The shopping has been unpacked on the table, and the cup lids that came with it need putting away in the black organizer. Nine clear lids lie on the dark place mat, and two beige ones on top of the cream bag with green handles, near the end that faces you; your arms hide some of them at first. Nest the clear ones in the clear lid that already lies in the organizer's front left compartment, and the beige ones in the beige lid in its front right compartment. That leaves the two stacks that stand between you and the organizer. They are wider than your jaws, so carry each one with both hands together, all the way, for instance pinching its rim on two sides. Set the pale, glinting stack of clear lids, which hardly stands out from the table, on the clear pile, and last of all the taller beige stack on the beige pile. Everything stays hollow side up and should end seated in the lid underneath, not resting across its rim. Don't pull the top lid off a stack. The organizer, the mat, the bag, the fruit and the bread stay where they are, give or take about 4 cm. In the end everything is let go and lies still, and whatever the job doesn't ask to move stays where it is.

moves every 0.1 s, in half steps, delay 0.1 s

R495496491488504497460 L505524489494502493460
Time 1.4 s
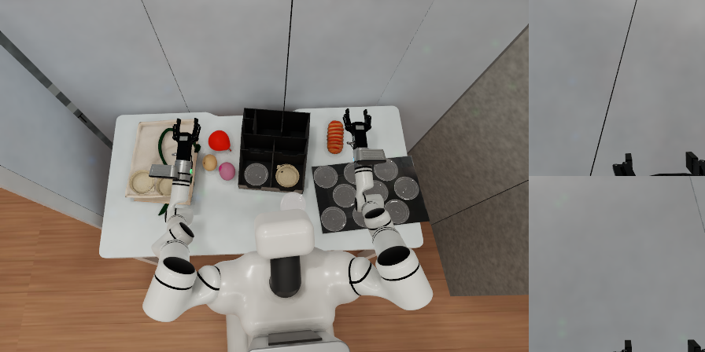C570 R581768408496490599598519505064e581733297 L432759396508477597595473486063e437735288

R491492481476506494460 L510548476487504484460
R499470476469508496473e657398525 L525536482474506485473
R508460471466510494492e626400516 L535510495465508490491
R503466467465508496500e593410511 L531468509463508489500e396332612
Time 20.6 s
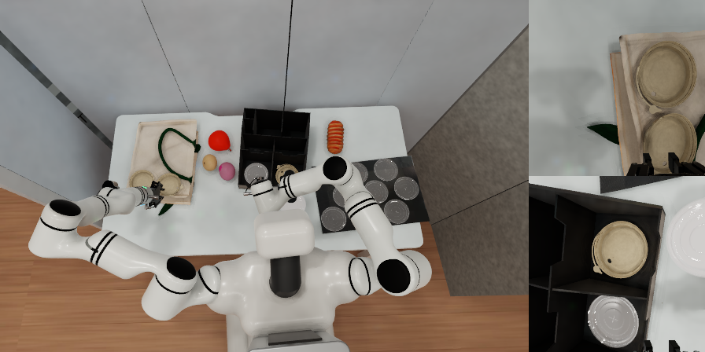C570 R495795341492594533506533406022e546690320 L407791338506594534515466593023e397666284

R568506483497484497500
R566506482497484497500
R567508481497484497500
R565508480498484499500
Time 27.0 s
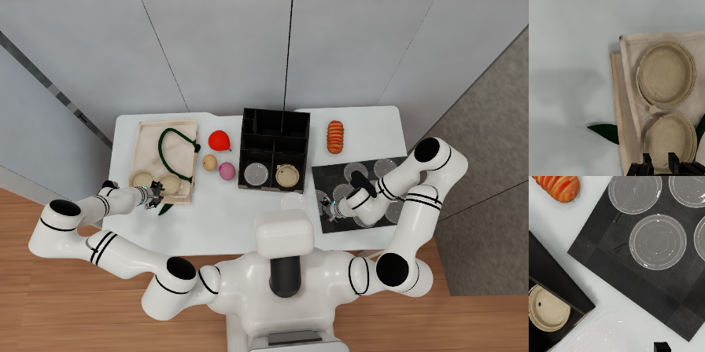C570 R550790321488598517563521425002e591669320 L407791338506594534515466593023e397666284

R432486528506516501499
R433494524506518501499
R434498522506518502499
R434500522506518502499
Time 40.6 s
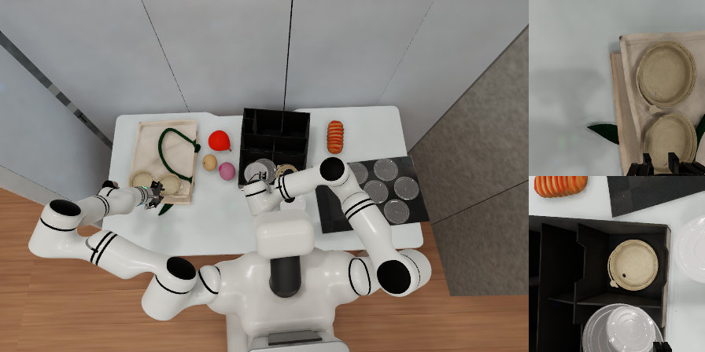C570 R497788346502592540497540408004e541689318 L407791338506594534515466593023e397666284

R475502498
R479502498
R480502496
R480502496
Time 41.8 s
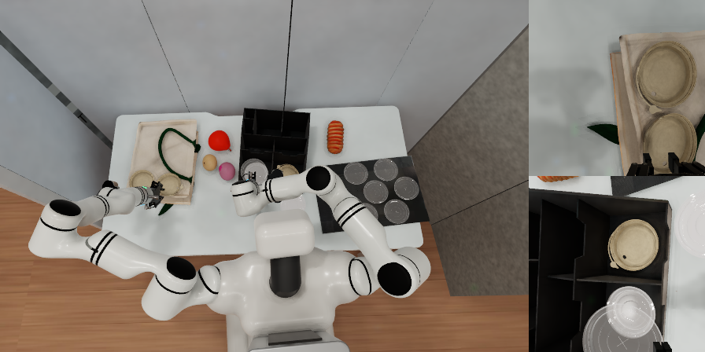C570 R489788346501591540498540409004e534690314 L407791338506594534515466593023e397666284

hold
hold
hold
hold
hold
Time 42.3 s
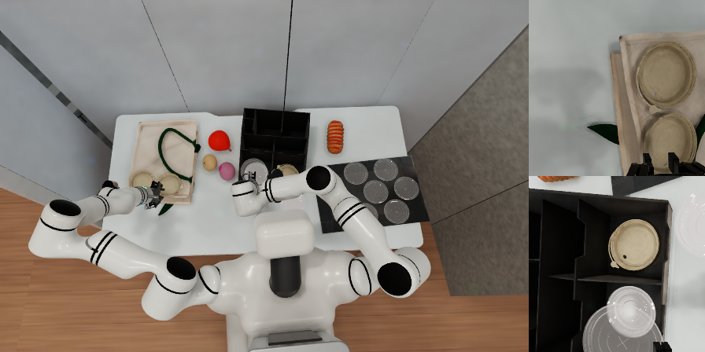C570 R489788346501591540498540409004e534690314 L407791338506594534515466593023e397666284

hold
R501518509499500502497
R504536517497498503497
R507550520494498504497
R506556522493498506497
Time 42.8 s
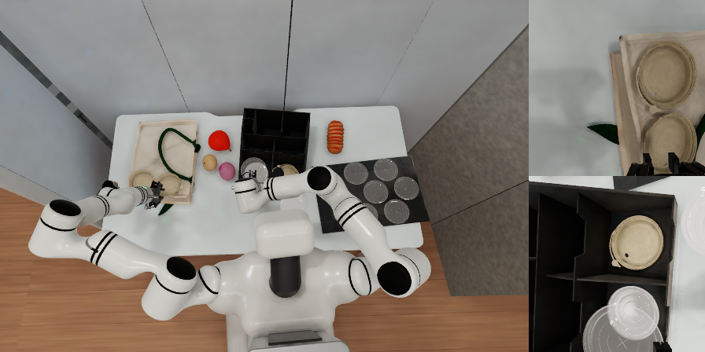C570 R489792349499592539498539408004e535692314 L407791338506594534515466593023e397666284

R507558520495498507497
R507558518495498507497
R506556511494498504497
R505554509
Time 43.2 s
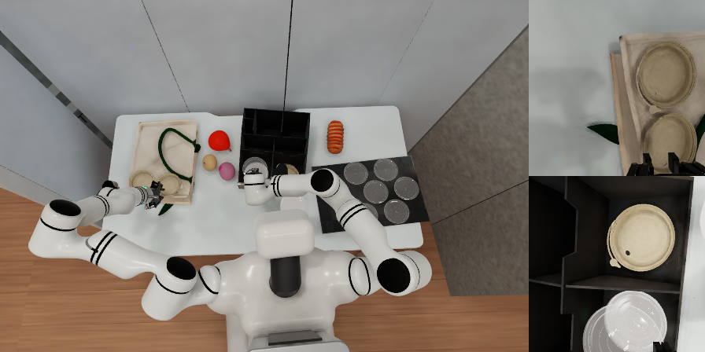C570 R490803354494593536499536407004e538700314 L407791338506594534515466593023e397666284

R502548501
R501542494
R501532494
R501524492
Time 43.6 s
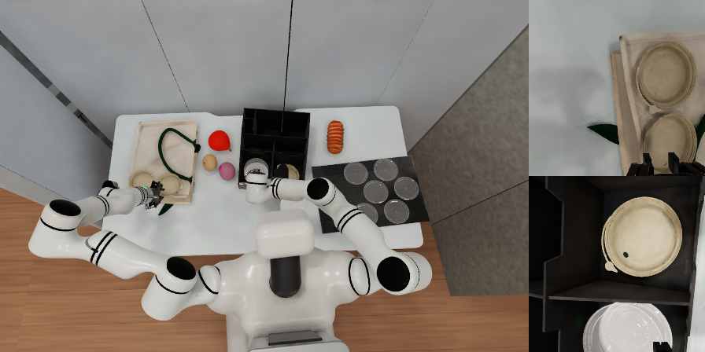C570 R490811356494593536498536407004e537706310 L407791338506594534515466593023e397666284

R501514494497500501515
R497504497497500501515
R498502499500500500512
hold
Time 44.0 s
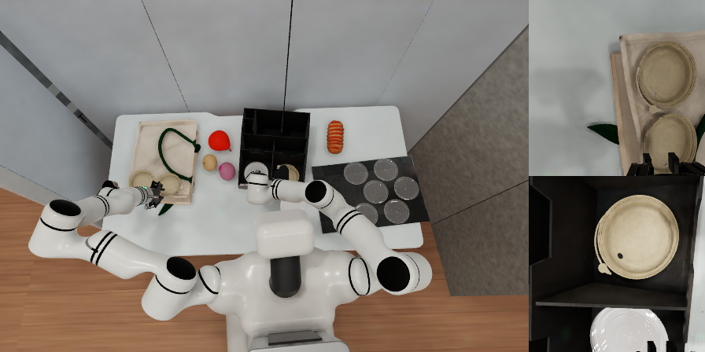C570 R491813356494594535498535406016e536706309 L407791338506594534515466593023e397666284

R497502497
R497500497
hold
R500478496
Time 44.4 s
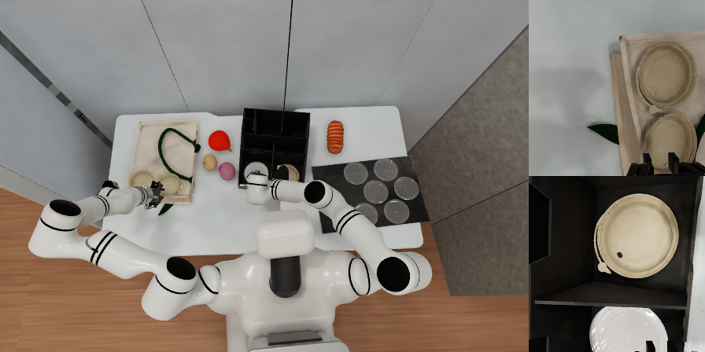C570 R490813355493594535498535406018e536705310 L407791338506594534515466593023e397666284

R500454496
R502438494503498499505
R502434486503500499505
R508438475
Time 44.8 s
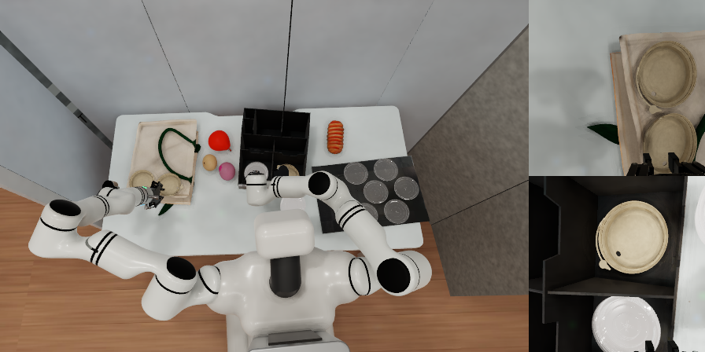C570 R490805351494594534498534406020e538699314 L407791338506594534515466593023e397666284

R515438476e526454526
R539454486501500498500e542464529
R561472495498500499500
R576490506497502497500
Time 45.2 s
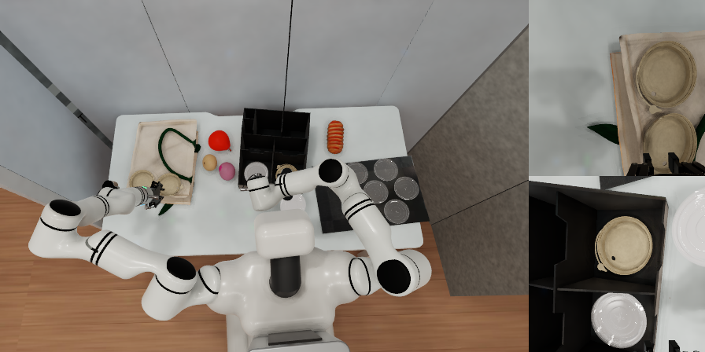C570 R494795345493594534499534406022e544690319 L407791338506594534515466593023e397666284

R577502513
R577508513496504498500
R576508510494502498500
R577508513
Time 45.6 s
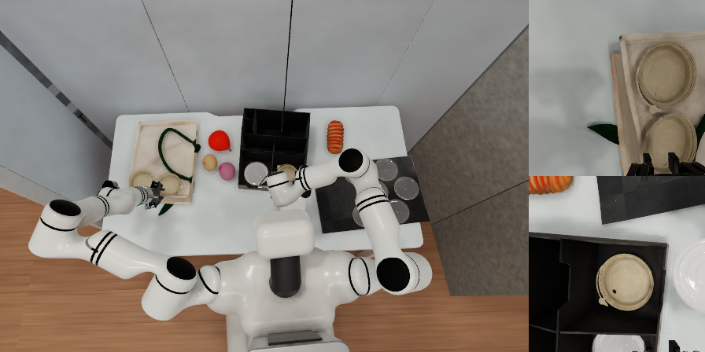C570 R508795347495595531499531405022e555688323 L407791338506594534515466593023e397666284

R576510510496504498500
R577510509496504498500
R577508509496504498500
R577510509494502498500e567502500
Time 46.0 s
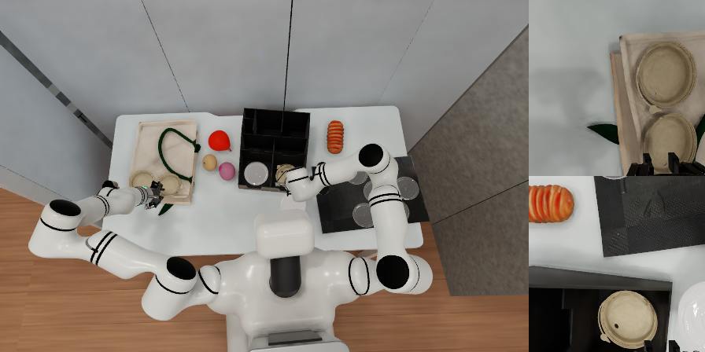C570 R522797348495596529499529404022e567686325 L407791338506594534515466593023e397666284

R578510511e567502496
R579510508496506498500
R578510505494504498500
R577510507
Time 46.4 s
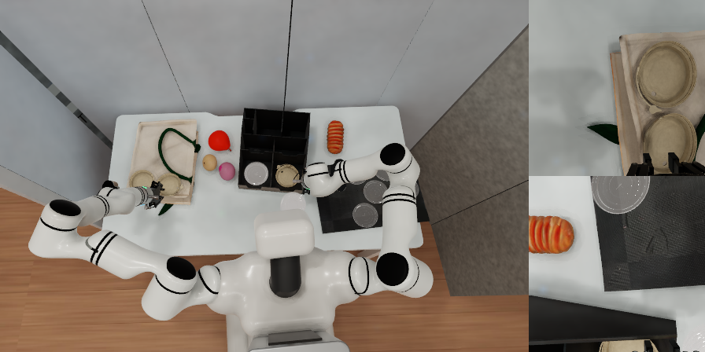C570 R536799350496596527499527404022e579686324 L407791338506594534515466593023e397666284

R577510507496504498500
R577510507494504498500
R578510505494504498500
R580510506497506497500
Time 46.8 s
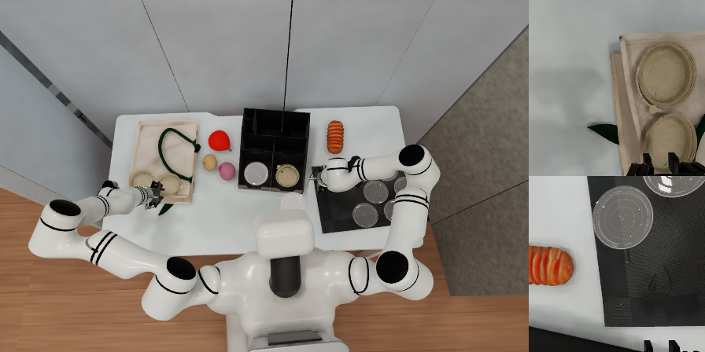C570 R550801351497597524500524403022e589684322 L407791338506594534515466593023e397666284

R578510505496506498500
R576510506
R579508508496506498500
R580508506494504498500
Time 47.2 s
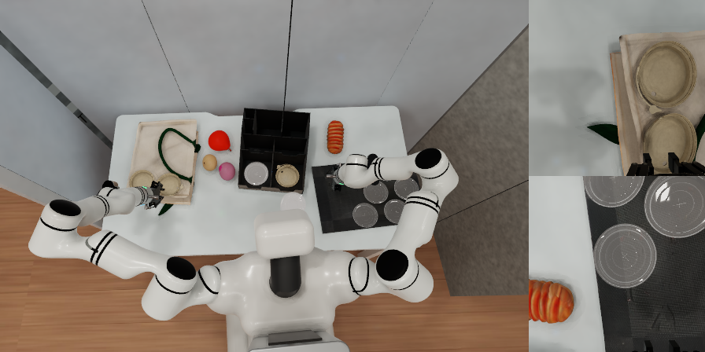C570 R564803353498598522500522402022e598683319 L407791338506594534515466593023e397666284

R574508505496506498500
R549506501498506499500e526504485
R541506500496504498500
R541506500
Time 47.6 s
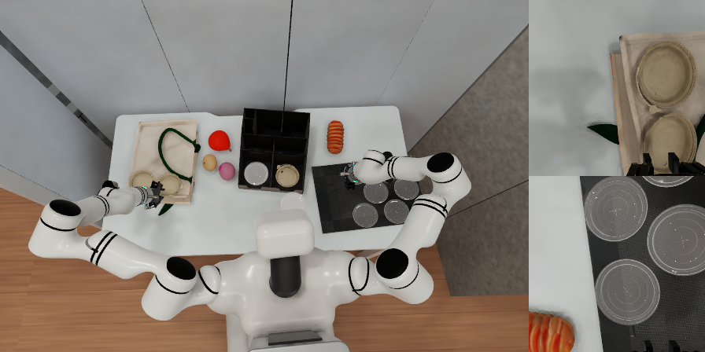C570 R575804354499598520499520402022e603683315 L407791338506594534515466593023e397666284

R543506501
R535506500
R525504498
R520502498
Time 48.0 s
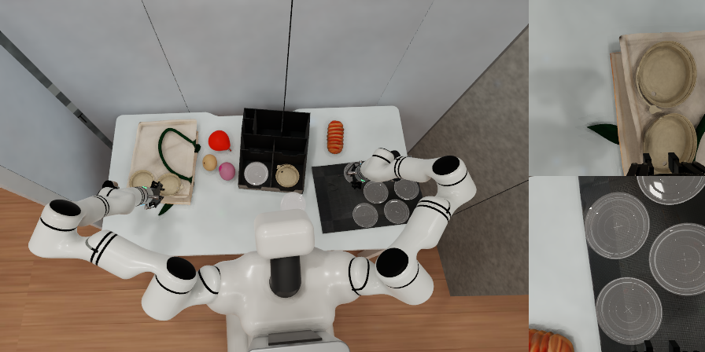C570 R581805355500598519499519402022e606683314 L407791338506594534515466593023e397666284

R520502498496502498500
R522502499
R520502500
R518504499
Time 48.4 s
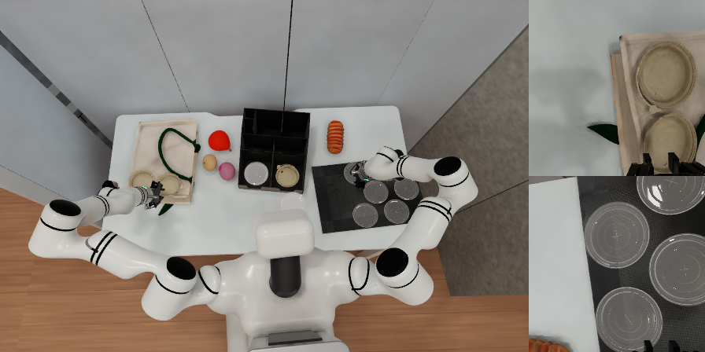C570 R585805355500598518499518402022e607683313 L407791338506594534515466593023e397666284

R520502500
R513500499
R507500499
hold
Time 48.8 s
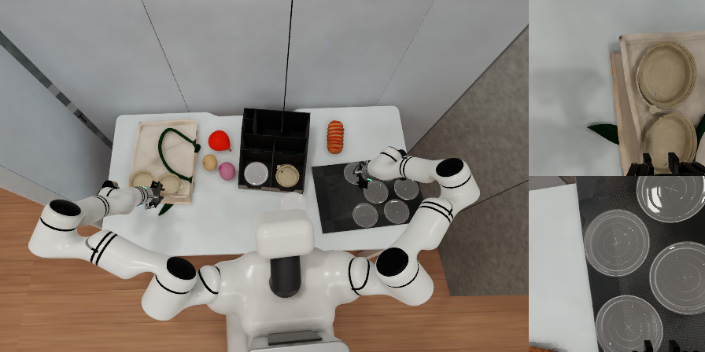C570 R587805355500598518498518402022e608684312 L407791338506594534515466593023e397666284

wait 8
R502518501
R502536501
R500544496
R497540497
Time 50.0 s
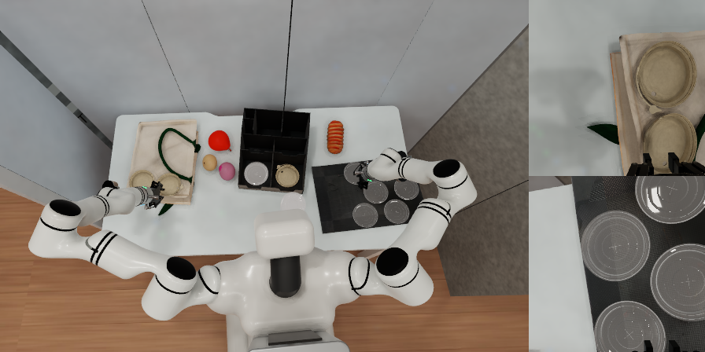C570 R588810355501598518497518402022e607686313 L407791338506594534515466593023e397666284

R497532497
R495528496
R497520497498500499492
R497512497500500500492
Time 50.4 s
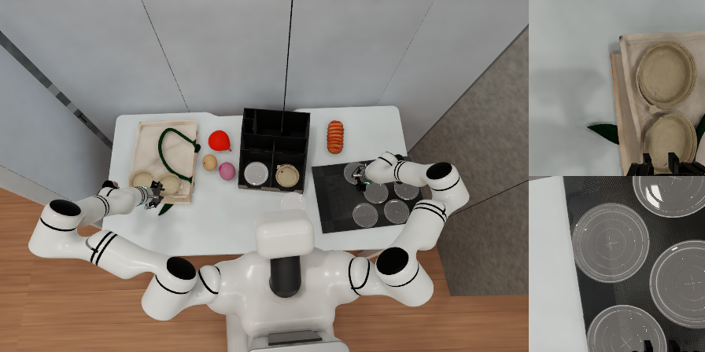C570 R588815355501598518497518402021e606691313 L407791338506594534515466593023e397666284

R497508497500498500488
R499506497498498499492
R498504499500500500489
R496502498500500500494
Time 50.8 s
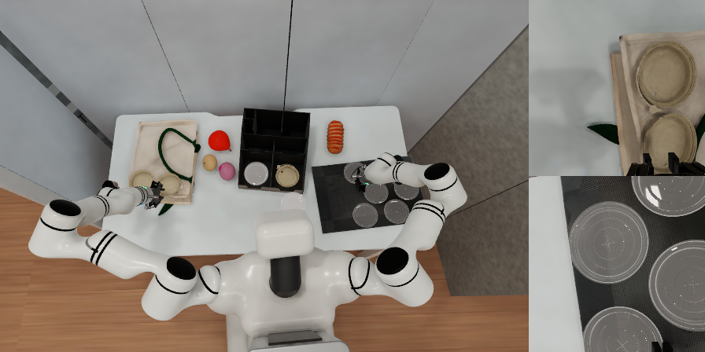C570 R588816355501598518497518402006e605692313 L407791338506594534515466593023e397666284

R496480498509498499500
R498456499517498501500
R493436506522494499500
R491432505523496497497
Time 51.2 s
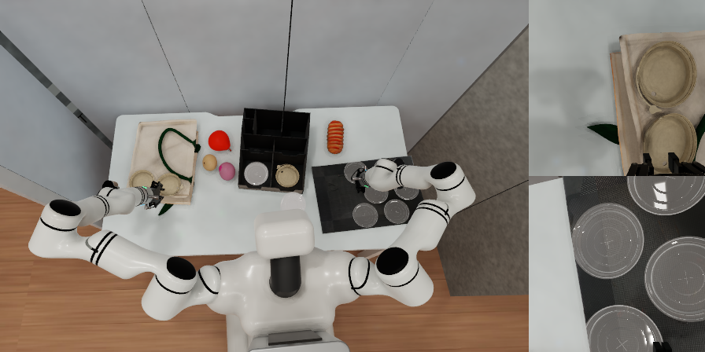C570 R587811354501597525496525403004e608688312 L407791338506594534515466593023e397666284

R473446493516496498497
R462462482510498498497
R448472480
R442476478
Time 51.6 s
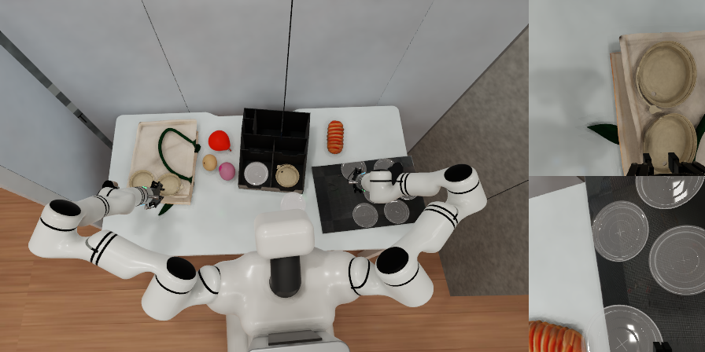C570 R580801352502594535497535406004e611685309 L407791338506594534515466593023e397666284

R437474480
R434474481
R434476481
R433476478
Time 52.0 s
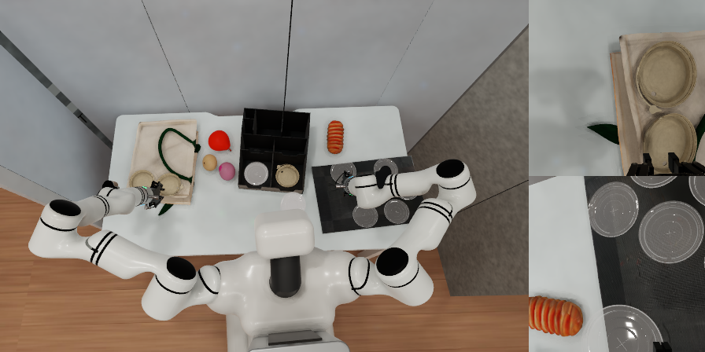C570 R569796348502594535497535406004e607685313 L407791338506594534515466593023e397666284

R432476480502498501497
R432478482
R429480483
R428482485502496501497
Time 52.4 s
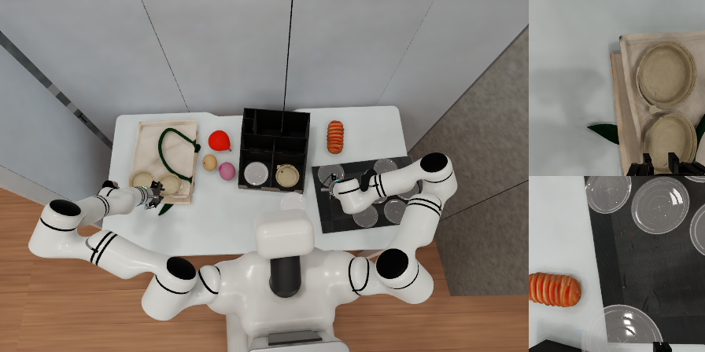C570 R556791344502593536496536407004e598687318 L407791338506594534515466593023e397666284

R427486488e440522523
R426490490
R427494493502500501497
R425496497
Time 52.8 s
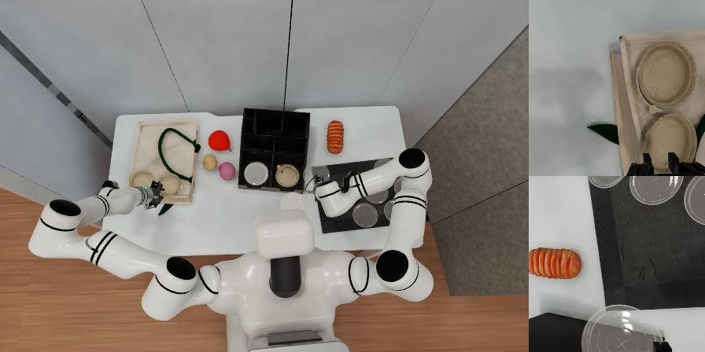C570 R543788342502593537497537407004e587690322 L407791338506594534515466593023e397666284

R424498500
R427498504502498501497
R427500504
R425500503
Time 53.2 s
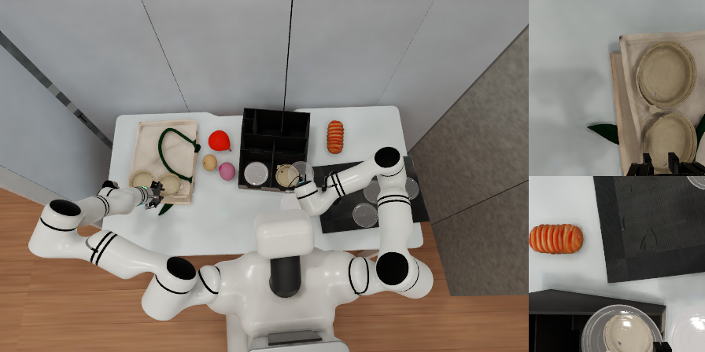C570 R529788343502593538497538408004e573692324 L407791338506594534515466593023e397666284

R425500503
R427500504503498499497
R428502502
R426502501
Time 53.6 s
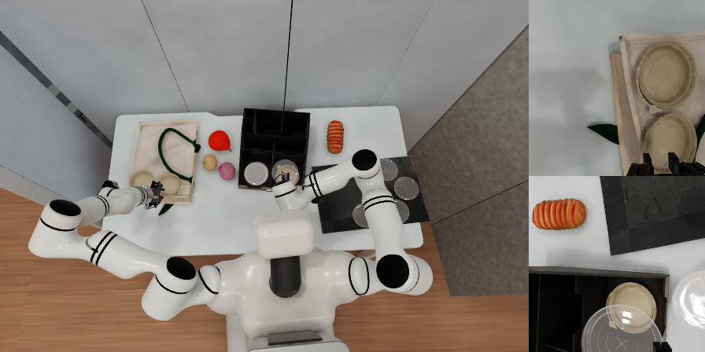C570 R515788345502592539497539408004e560694323 L407791338506594534515466593023e397666284

R428500502
R430500501502498501497
R455502498
R462502497
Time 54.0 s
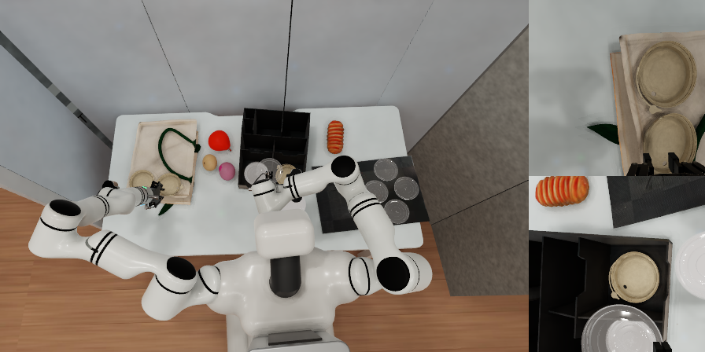C570 R502788346502592540498540408004e548695320 L407791338506594534515466593023e397666284

R461500501
R459500500
R468500497
R475500498
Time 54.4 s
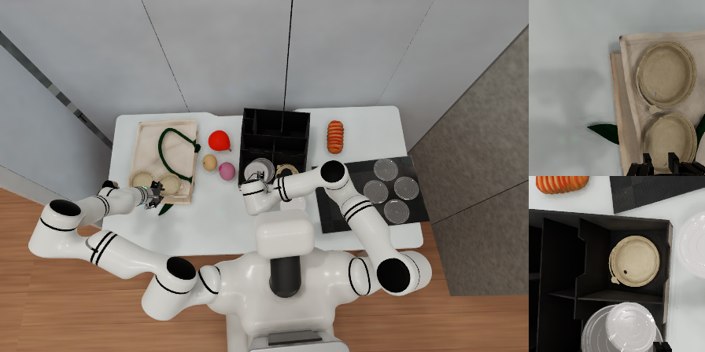C570 R495788346502592540498540408004e542695317 L407791338506594534515466593023e397666284

R477500499
R479500498502500501497
R481500498
R481500498e480488491
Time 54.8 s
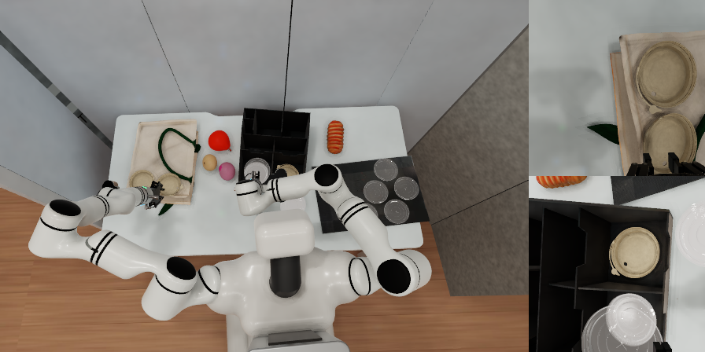C570 R491788346502591540498540409004e538695315 L407791338506594534515466593023e397666284

R482500501e480486491
R487498501
R494500499
hold
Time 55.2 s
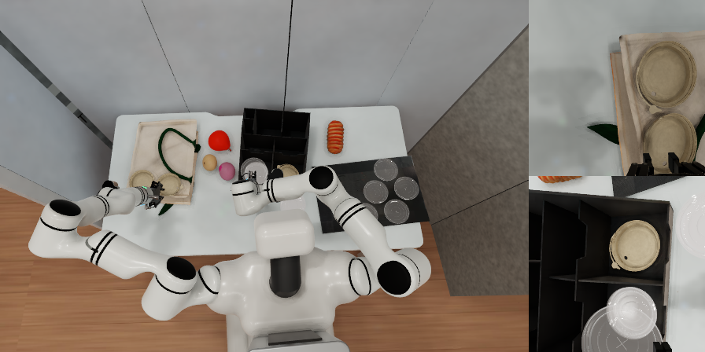C570 R489788347502591540498541409004e535694314 L407791338506594534515466593023e397666284

hold
hold
R500520511498498504497
R504542521495498507497
R510558528493498506497
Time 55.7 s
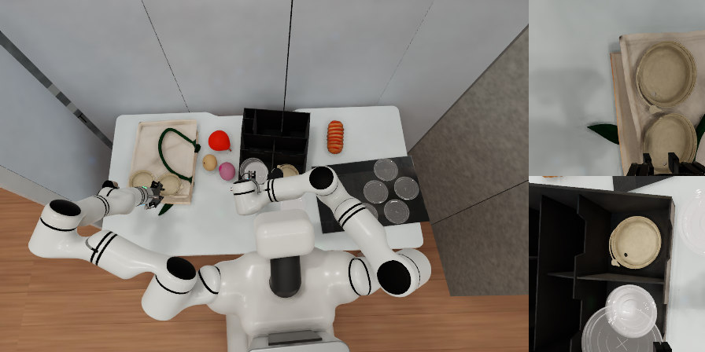C570 R488791348499592540498540408004e536695314 L407791338506594534515466593023e397666284

R510564528492498508497
R508564521495500507497
R508562517496500505497
R503556508
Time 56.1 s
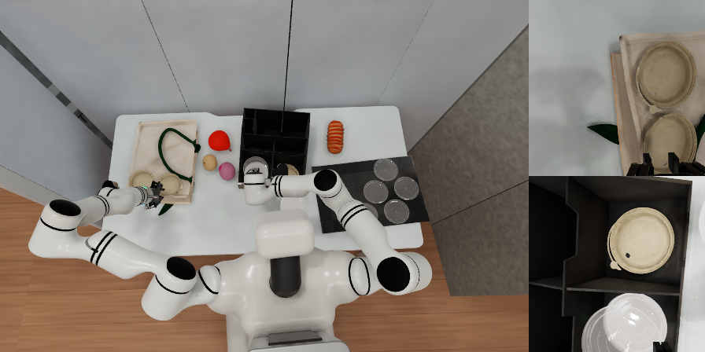C570 R490803354495593536499536407004e540702314 L407791338506594534515466593023e397666284

R505552504
R499540497
R499528493
R499514493497500501515e495500496
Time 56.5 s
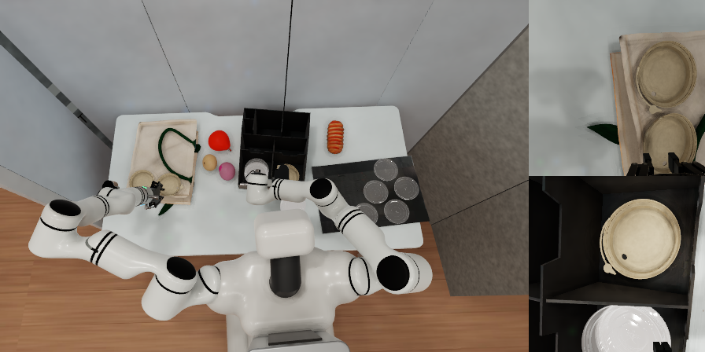C570 R491812356494593536498536407004e538708310 L407791338506594534515466593023e397666284

R499504497499500502515
R497498503499500502512
R500498504
hold
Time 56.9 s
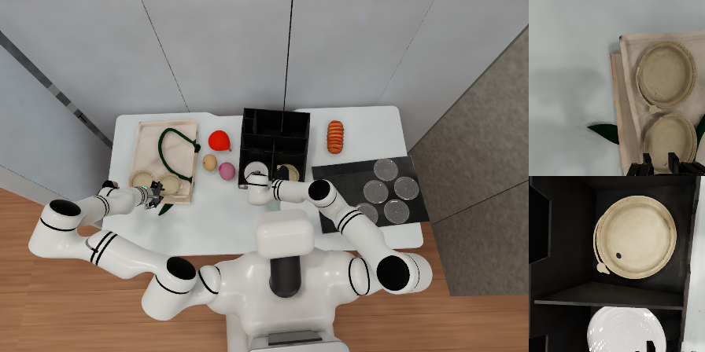C570 R491813355493594534499534406017e538708310 L407791338506594534515466593023e397666284

hold
hold
R500476500
R500454496
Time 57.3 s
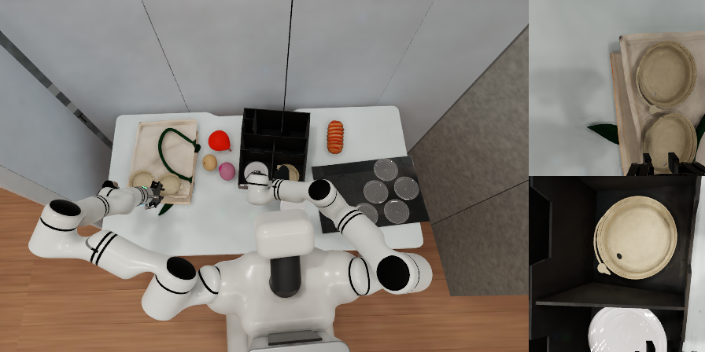C570 R490812354493594534498534406017e538707311 L407791338506594534515466593023e397666284

R499440491503498499505
R500438480503498499505
R505442472
R513446469
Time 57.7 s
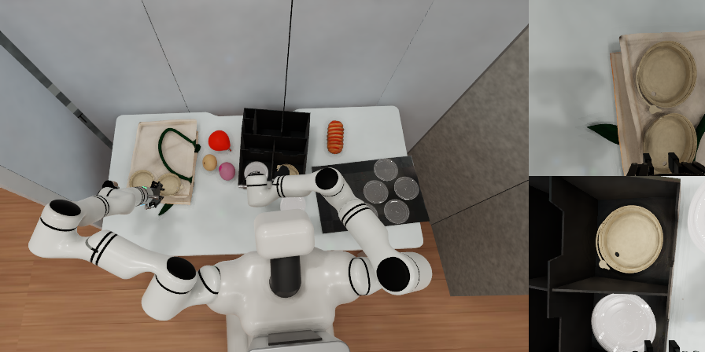C570 R490802349493594534498534406022e542700316 L407791338506594534515466593023e397666284

R532458470
R545470471499498497500
R563488479497498497500
R566500482496498498500
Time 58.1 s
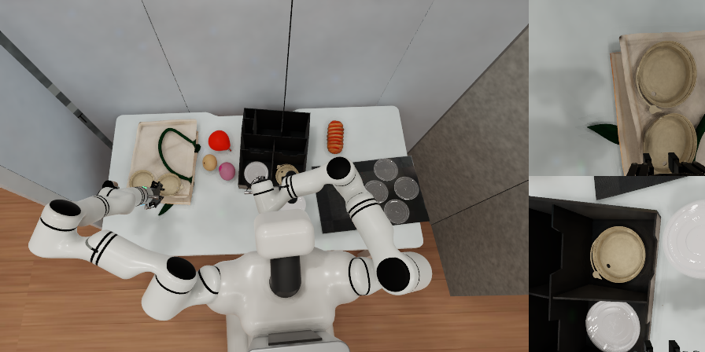C570 R497794342493594533500533406022e548694320 L407791338506594534515466593023e397666284

R571504487497498497500
R568506488
R567508485498498499500
R568508483496498498500
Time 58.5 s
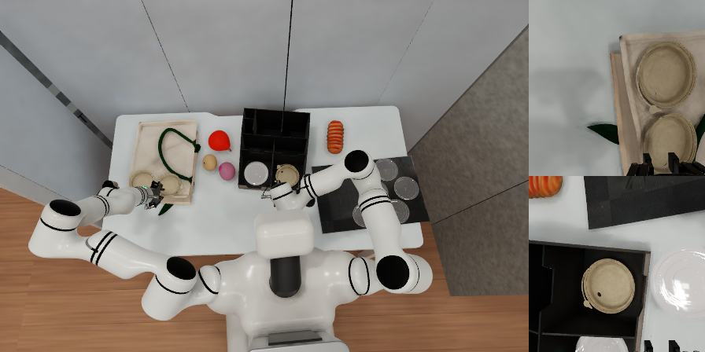C570 R510795338494595531502532405022e559692323 L407791338506594534515466593023e397666284

R567506485496498498500
R567506485
R568508483496500498500
R568508483496498498500
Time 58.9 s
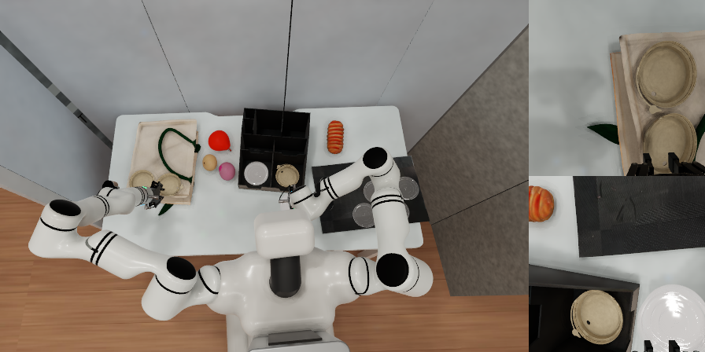C570 R523797334494596529504529404022e570692324 L407791338506594534515466593023e397666284

R567508485498498499500
R568508483496498498500
R566508482
R568506483497500497500
